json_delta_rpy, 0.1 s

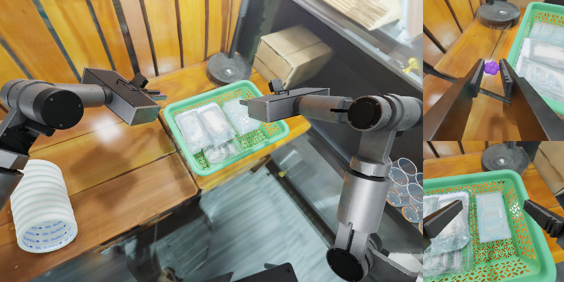R 606 -206 139, 71 6 -70, 8 -100 0, 81. L 685 57 116, 47 -63 -61, -80 -59 -1, 19. Camera 286 68 559, 44 -23 -87, -26 -96 12

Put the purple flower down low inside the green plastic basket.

{"right": {"grip": 0.87}, "left": {"position": {"x": -14.8, "y": -15.3, "z": -1.1}, "rotation": {"roll": 0.8, "pitch": 0.3, "yaw": 0.9}, "grip": 0.17}}
